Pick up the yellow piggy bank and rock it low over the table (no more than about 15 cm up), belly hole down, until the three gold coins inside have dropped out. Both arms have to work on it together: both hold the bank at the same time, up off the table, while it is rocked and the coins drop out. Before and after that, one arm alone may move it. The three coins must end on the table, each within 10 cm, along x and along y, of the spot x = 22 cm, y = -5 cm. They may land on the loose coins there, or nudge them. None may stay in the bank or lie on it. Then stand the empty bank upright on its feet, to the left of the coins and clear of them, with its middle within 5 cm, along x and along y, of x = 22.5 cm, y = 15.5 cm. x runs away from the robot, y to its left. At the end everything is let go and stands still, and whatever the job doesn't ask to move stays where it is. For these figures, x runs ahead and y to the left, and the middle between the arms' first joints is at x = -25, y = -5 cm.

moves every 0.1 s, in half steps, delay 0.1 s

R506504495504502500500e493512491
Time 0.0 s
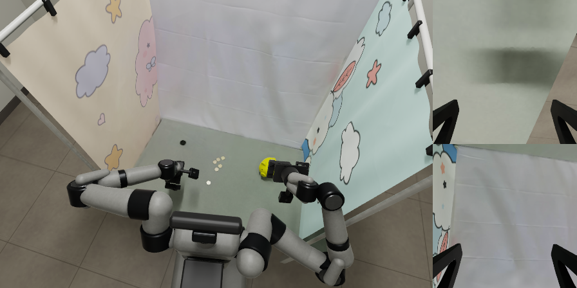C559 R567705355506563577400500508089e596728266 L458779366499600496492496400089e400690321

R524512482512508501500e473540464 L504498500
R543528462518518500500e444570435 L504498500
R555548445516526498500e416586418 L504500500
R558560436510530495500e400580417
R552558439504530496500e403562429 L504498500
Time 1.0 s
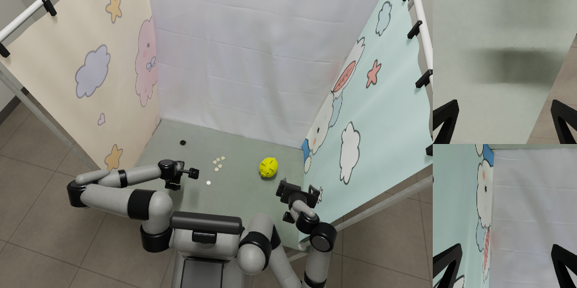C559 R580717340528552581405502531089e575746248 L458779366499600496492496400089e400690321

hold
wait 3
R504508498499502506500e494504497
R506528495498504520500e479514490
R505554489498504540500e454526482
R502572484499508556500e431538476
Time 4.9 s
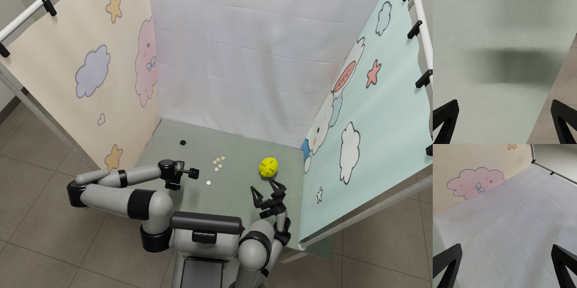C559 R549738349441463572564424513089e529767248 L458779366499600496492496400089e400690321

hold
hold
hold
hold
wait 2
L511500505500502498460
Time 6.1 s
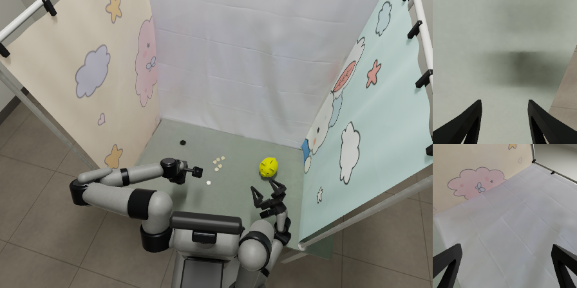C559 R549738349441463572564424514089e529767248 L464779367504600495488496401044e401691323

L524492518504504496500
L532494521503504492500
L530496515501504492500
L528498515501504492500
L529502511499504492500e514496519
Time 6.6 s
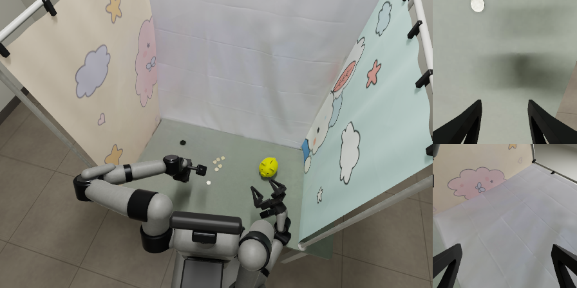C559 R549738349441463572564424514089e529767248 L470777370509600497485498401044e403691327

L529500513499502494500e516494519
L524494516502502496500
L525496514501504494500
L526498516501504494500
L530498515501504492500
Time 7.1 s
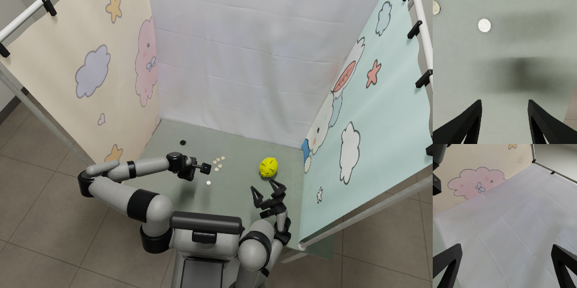C559 R549738349441463572564424514089e529767248 L476777372513599496482499402044e406691330

L533498511499504492500
L529502509499502492500e513502515
L531500511499502492500e514500517
L528496515501504494500
L525496512501504494500
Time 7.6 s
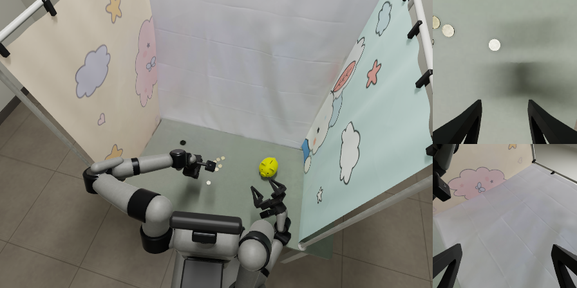C559 R549738349441463572564424514089e529767248 L484777374519598495479500402044e408693333

L525498512501502494500
L527498513501502494500
L531500513499504492500
L531500511499504492500
L529500511499504492500
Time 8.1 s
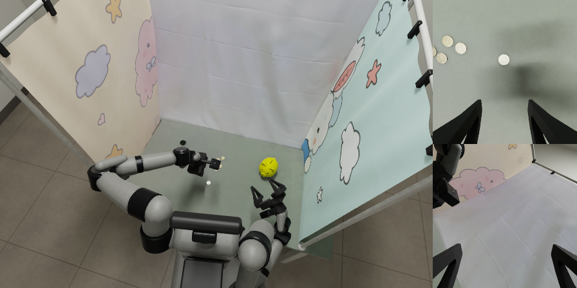C559 R549738349441463572564424514089e529767248 L489776377524597496476502403044e410694336

L531500509499504492500
L531500511499502492500
L527500508499502494500
L525500508497504494500
L527502510497504492500
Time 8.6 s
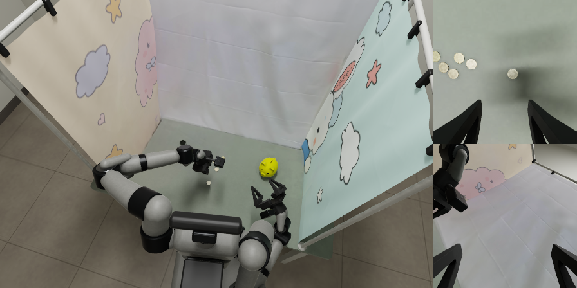C559 R549738349441463572564424514089e529767248 L496775379529596496473504404044e412697339

L529500511499502492500
L531502505499504494500
L533500509499504492500
L531498513499504492500
L529500511499504494500
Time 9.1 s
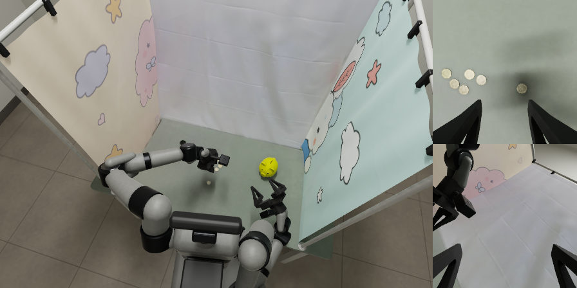C559 R549738349441463572564424514089e529767248 L504775382535594495470506405044e415701342

L523502508499504494500
L525502508499504494500
L525502512499502494500
L531500511499504494500
L531500511499504494500
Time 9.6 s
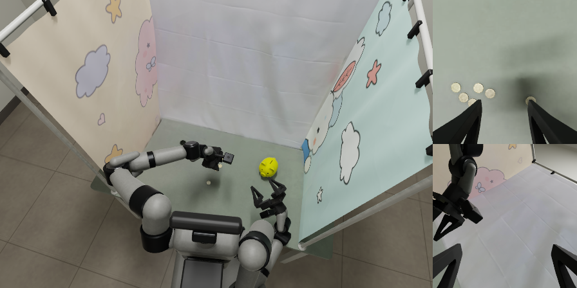C559 R549738349441463572564424514089e529767248 L511775384540592494468507406044e418704344

L529500511499504494500
L529500511499504494500
L529502511499504494500
L523502510501504494500
L523502508501504494500
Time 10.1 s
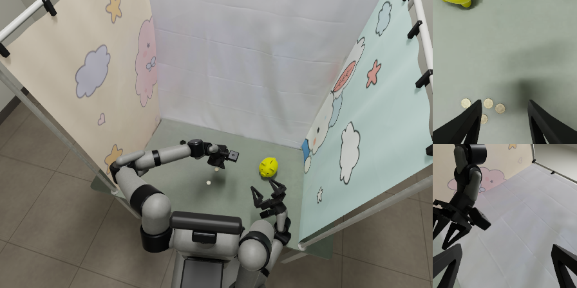C559 R549738349441463572564424514089e529767248 L517774386544590492466509407044e422707346

L525502512499504494500
L529500513499504494500
L531500511501504494500
L531502509501504494500
L529502511499504494500
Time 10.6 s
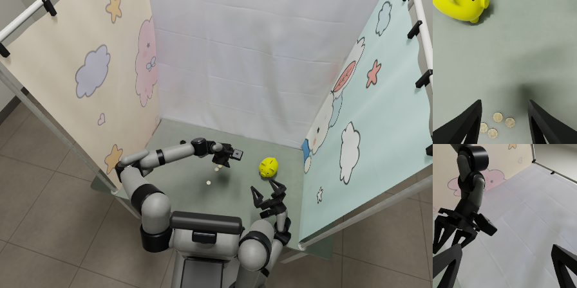C559 R549738349441463572564424514089e529767248 L524774388548587491463511408044e425710348

L529500513499504494500
L523502510
L525502508502504496500
L527504510501504494500
L529504509499504494500
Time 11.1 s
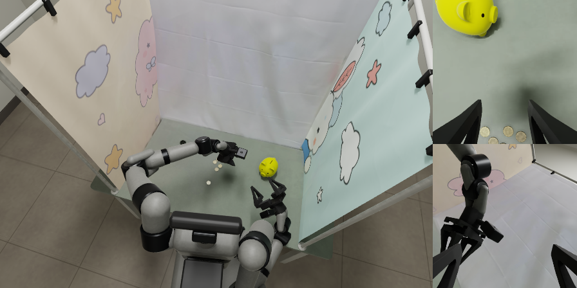C559 R549738349441463572564424514089e529767248 L530774390552585490461513409044e430713350

L529504509499504494500
L531502509499504494500
L531502509499504494500
L531502509499504494500
L523502508
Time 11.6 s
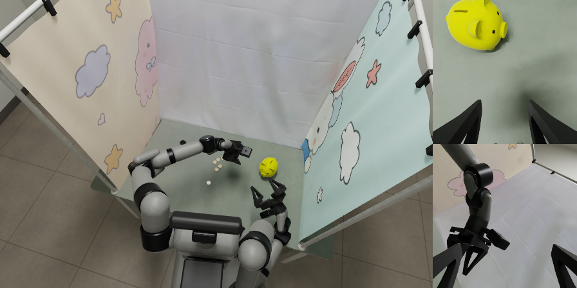C559 R549738349441463572564424514089e529767248 L538775393556582488459515410044e435716352

L523504506502502496500
L527506508501504494500
L531506509499504494500
L531506509499502494500
L531504507501504494500
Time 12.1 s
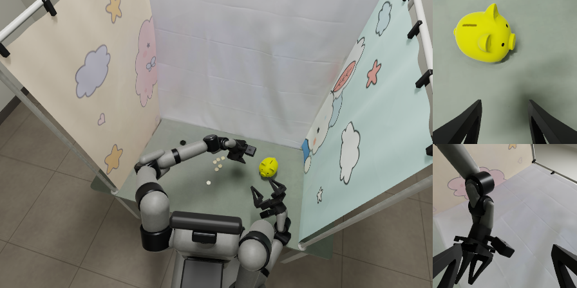C559 R549738349441463572564425514089e529767248 L545776394560579487458518411044e440719353

L529506507501504494500
L527506510
L525506508500502496500
L522506502
L518510502500502498500
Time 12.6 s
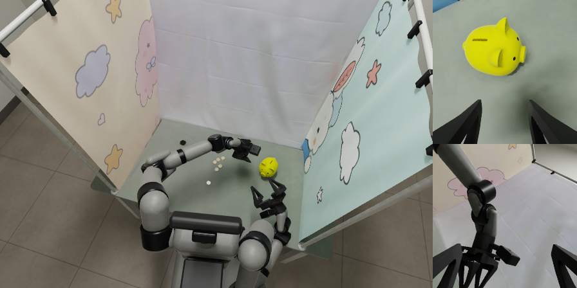C559 R549738349441463572564425514089e529767248 L550776396562577486457520412044e445722354

L518512502
L516510502500502498500
L516506500
L512508503500502498500
L512508503
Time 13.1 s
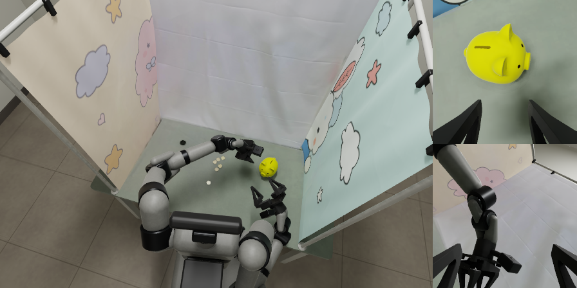C559 R549738349441463572564425514089e529767248 L555778396564576486456521413044e449724354

L510508501
L510506501
L510506501500502498500
L508506501
L506508501
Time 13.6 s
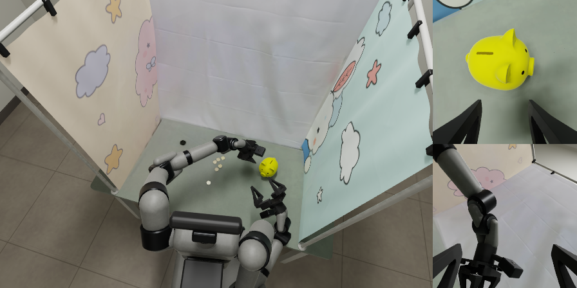C559 R549738349441463572564425514089e529767248 L557780396564575485455521413044e451725354

L508506503
L510506501
L510506501500502498500
L510506501
L508508503
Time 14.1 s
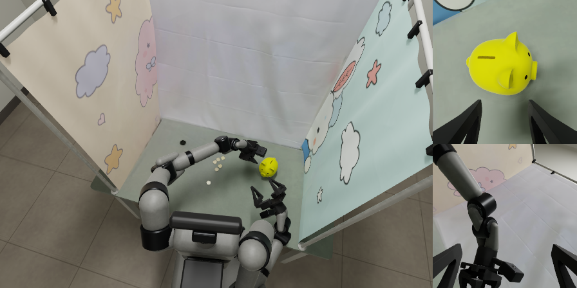C559 R549738349441463572564425514089e529767248 L559781396565575485455522413044e453725354

L508506501
L504504500
hold
hold
hold
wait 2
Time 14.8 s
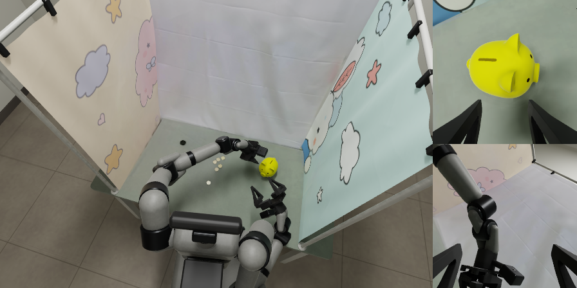C559 R549738349441463572564425514089e529767248 L560781396565575485455522413044e455726354

hold
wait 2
L506504497
L510510497
L511512493
L511510493500502498500
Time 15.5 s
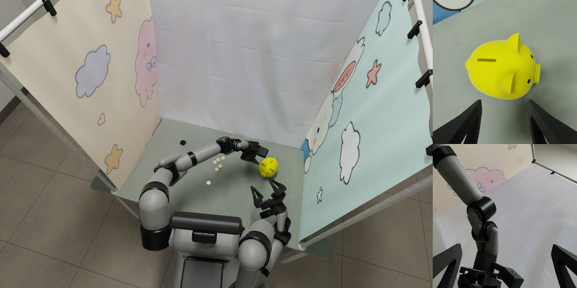C559 R549738349441463572564425514089e529767248 L562783396565575484454521413044e456727354

L510508495
L510510495
L508508495
L508508495
L508508497
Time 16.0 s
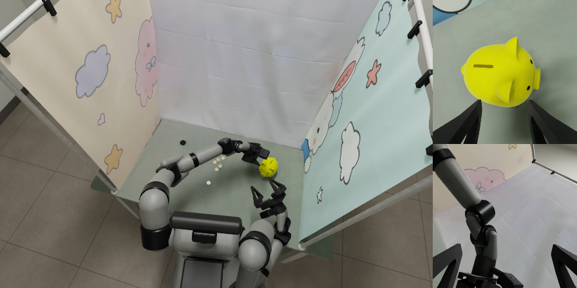C559 R549738349441463572564425514089e529767248 L563784395565574483454521414044e458728353

L508508497
L510508499
L508508499
L508506499
L508506499
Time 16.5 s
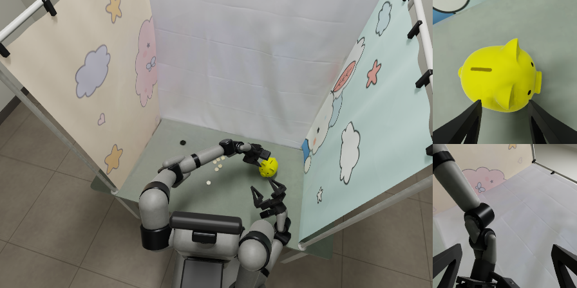C559 R549738349441463572564425514089e529767248 L565786394565574483453521414044e460728353

L508506499
L508506499
L508508499
L506504499
L504502500
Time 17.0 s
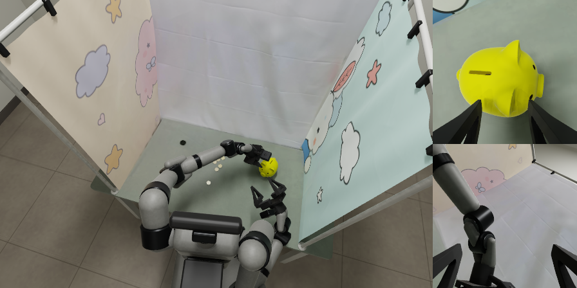C559 R549738349441463572564425514089e529767248 L566788394565574483454521414044e461729353

hold
hold
hold
hold
hold
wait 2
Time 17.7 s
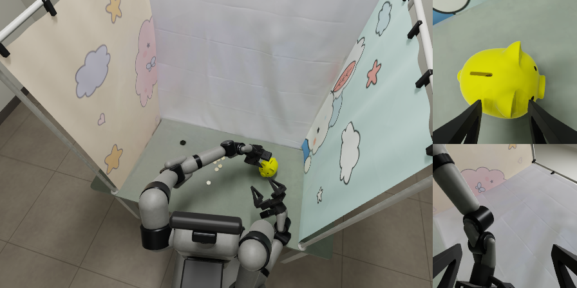C559 R549738349441463572564425514089e529767248 L566788394565574484454521414044e461729353

hold
L502502500500500500494
L504502500500500500494
L504500500500500500489
L502500500500500500489
L498500502500500500489
L498500502500500500489
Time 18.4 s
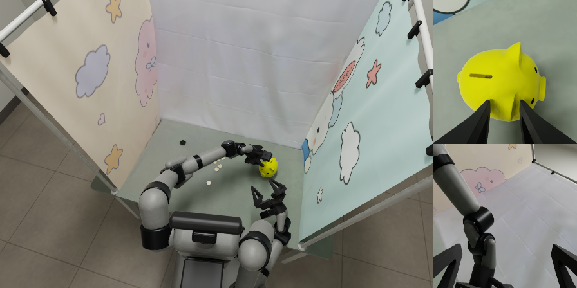C559 R549738349441463572564425514089e529767248 L567788394565574483454521414025e462729353

L498500502500500500489
L498500502500500500490
L498502500500500500490
L498502500500500500494
L494490503500500500482
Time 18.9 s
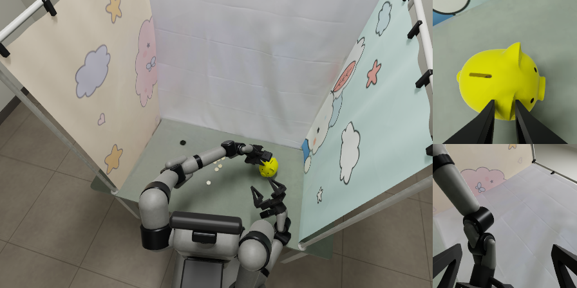C559 R549738349441463572564425514089e529767248 L567788394565574483454522414019e461729353

L492478503500498500482
L490476501500498500482
R499502508496498502500 L486474501500498500490
R500506518494496503500 L482476500498496500490
R498508522494496503500e494512525 L476478502
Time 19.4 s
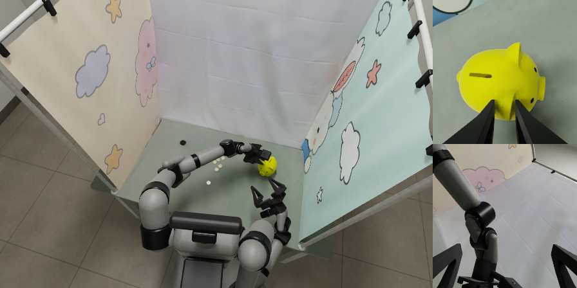C559 R549738350441463572565426515089e529767249 L564785394565574485455521413019e458728353

R498512524492496501500e490512527 L474478504500494500490
R502512524492498503500 L476476504
R500514524492496503500 L476480504500496498490
R496518524492496503500 L474484504500494498490
R494518525490494501500 L470486505500492500490
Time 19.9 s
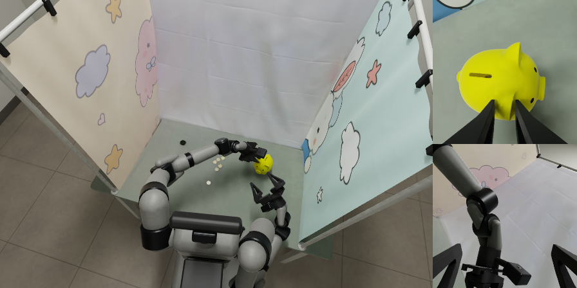C559 R549741356439466571566428522089e530769253 L558781395566574487459522411019e451727353

R494518525490494501500 L470484503500494500490
R494518527490494501500e498508520 L472482503500494498490
R494520527490494503500e496508522 L472484505498494498490
R496516526490496503500 L472486505498494500490
R498512516492498501500 L482488502
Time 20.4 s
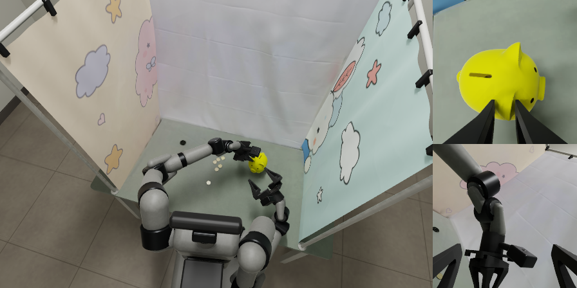C559 R548744361436470571565431530089e531771256 L551780396566575490463521410019e444726352

R495512515494496501500 L484486502500496498490
R494516519492494501500 L478486502
R492520525490494501500 L470488505500494498490
R490518523490494501500 L469488507500492500490
R490518523490494501500 L472484507500494498490
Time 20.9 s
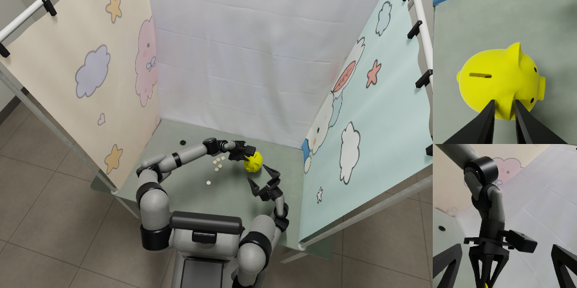C559 R547748366434474570565434537089e533772259 L544779396566575493466521408019e438724351

R490518523490494499500 L472484507500494498490
R492518523490494499500 L471484509500494498490
R493514515492496501500e497504514 L482486504
R493514515492496501500e495504513 L482486506500494498490
R492516519492496501500 L480484504500494498490
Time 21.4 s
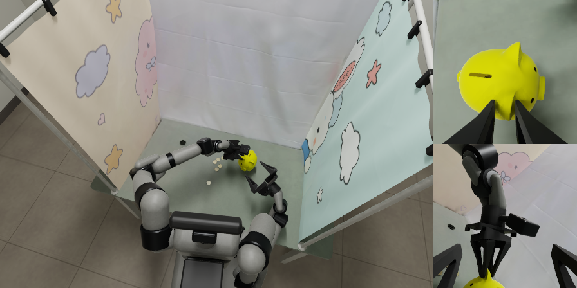C559 R545751370430479569564437545089e535773262 L538778397566575495469521407019e433723349

R492516521490494501500 L472486507500494498490
R490516521490494501500 L469490507500494498490
R490518521490494499500 L471488507500494498490
R490518521490494499500 L472488505500494498490
R490518519490494499500 L472486505500494498490
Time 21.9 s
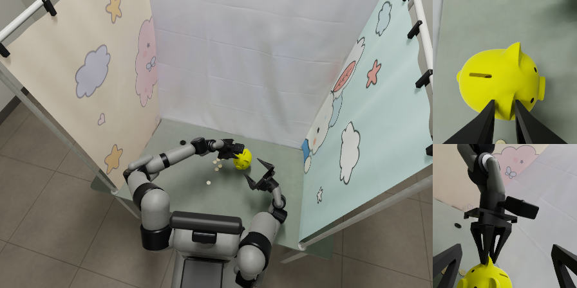C559 R543754375428482567562441551089e536773265 L532777399566575498473521406019e428721348

R491514513492496501500 L482488504
R491514513492496499500 L482490504500496498490
R489518515490494499500 L480488502
R490518517490494499500 L472488505500494498490
R490518517490494499500 L472490505500494498490
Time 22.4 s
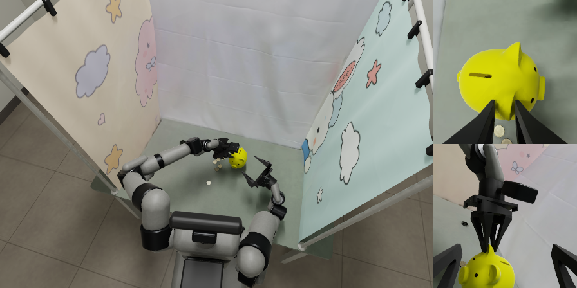C559 R541757379426487565560445557089e538774268 L525777400566575500476521405019e424720346

R488518517490494499500 L474490502500494496490
R488518519490494499500 L472490503500494496490
R488518519490494499500 L472488503
R493514511492496499500 L484488502
R493514509494496499500 L484488502500498498490
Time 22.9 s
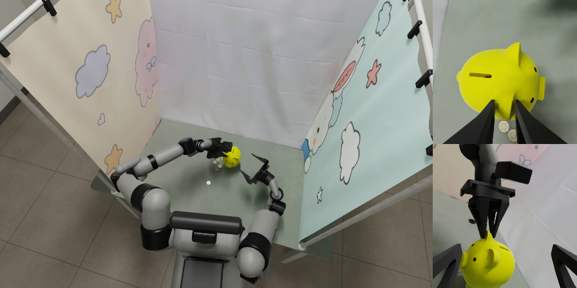C559 R539760383423491563558449564089e540774271 L518777401566575503480522404019e419718343

R489518513492494497500 L482488500
R487520515490494497500 L476488502500496496490
R489516515490494497500 L472490503
R489518515488494499500 L474490500500496498490
R487518515488494499500 L474490502
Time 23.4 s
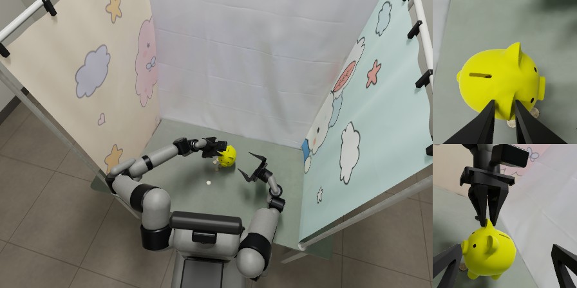C559 R537764387420497560554454570089e543774273 L511776402566575505483521404019e415716340

R487518513490494497500 L474486504500496496490
R493514509494496497500 L486488503
R491516511492496497500 L486490501
R487524515488494497500 L484490500
R484524518486492497500 L476490502
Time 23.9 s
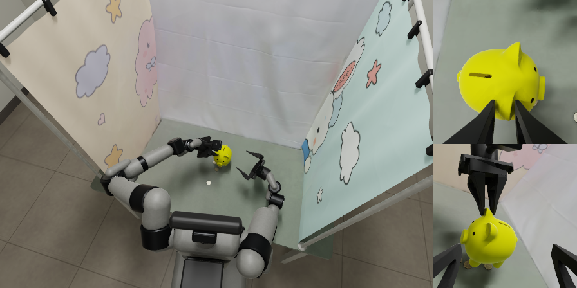C559 R534767389418502557551458575089e545774276 L506776402566575506484521404019e412714338

R486524517485492495500 L476490502
R485522515485494495500 L480490502500498498490
R487524515485494495500 L490492499
R485526515485492495500e528494515 L500490496
R485526515484492496500e530494517 L508488495
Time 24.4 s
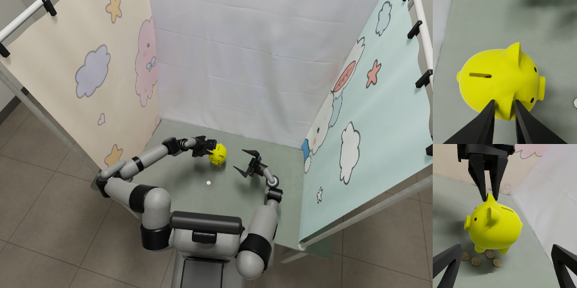C559 R530773394414511550544467583089e548773281 L500776404566575507486522403019e409713337

R487524515483494494500 L506488495
R491520513487496495500 L506490497
R491522511487496495500 L506490497
R491526511485494493500 L504492498
R489526511483494494500 L502494498
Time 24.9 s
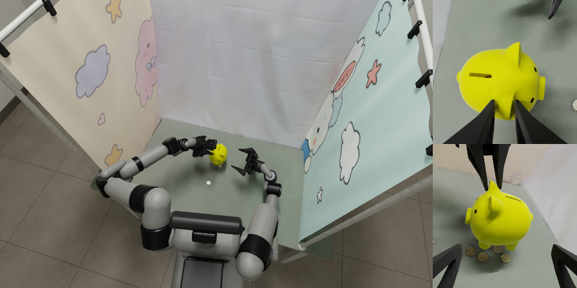C559 R528778397413521544539476589089e553772285 L501775403567574507486522403019e409713336

R491522511485494493500
R493518509489496495500e523492514
R497518506489496495500e525490512
R497520506487498495500
R495516507489498495500
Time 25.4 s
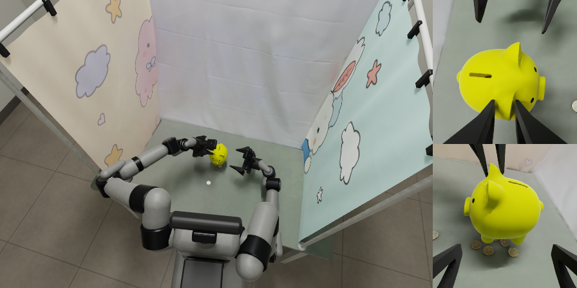C559 R526782399412528539535483592089e557771288 L501775403567574507486522403019e409713336

R495516507489496495500
R499518506489498495500
R498516504491498495500
R496514502491496495500e519492508
R498512500494498497500e519492506
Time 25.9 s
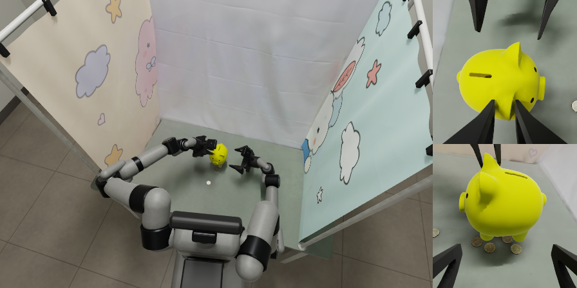C559 R525785401412535534532490594089e560769292 L501775403567574507486522403019e409713336

R500508502496500496500
R500510502494500499500
R498510502492498497500
R500512502492498497500
R498512502491498495500
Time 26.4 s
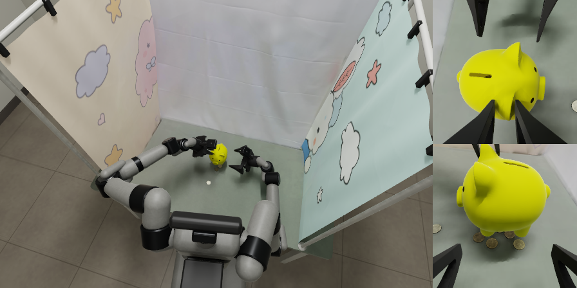C559 R525787401413537532532493595089e562768293 L501775403567574507486522403019e409713336

R500516502491498495500
R498514502491498495500
R500514502491498495500
R498514500493498495500e517490508
R500512500494500497500e519490506
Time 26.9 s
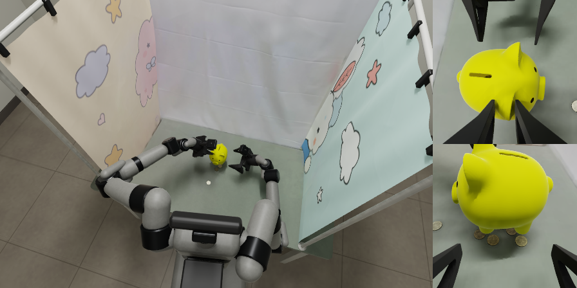C559 R524789402414542528530498595089e564767296 L501775403567574507486522403019e409713336

R502508502
hold
hold
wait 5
R486508503
R471514507
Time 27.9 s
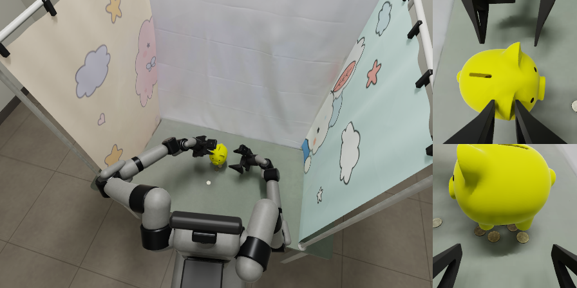C559 R524791402414544527530500595089e565766297 L501775403567574507486522403019e409713336

R465518507
R469514511
R481508510
R483504510
R485504509
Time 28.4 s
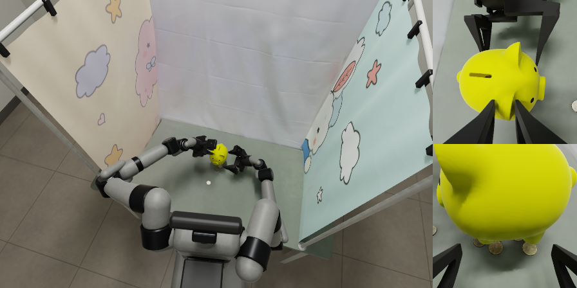C559 R517795403414544527530501595089e563766298 L501775403567574507486522403019e409713336

R482506506
R487504507
R489502507
R489502507
R489502507
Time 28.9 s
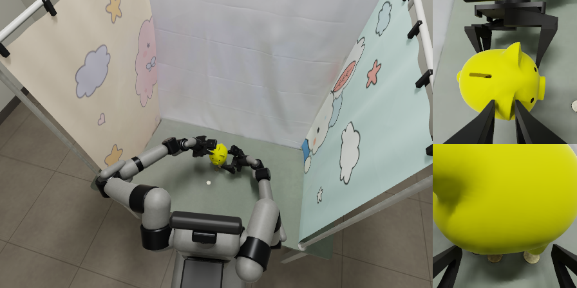C559 R514797404414544527530501595089e562767299 L501775403567574507486522403019e409713336

R488504505
R490500505
R494498505
R496498504
R498498504
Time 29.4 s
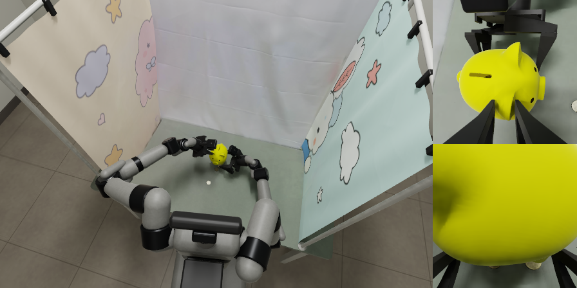C559 R513797405414544527530501595089e561767300 L501775403567574507486522403019e409713336

R498498504
R498498502
hold
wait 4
R500500502500500498495
R500500500500500498495
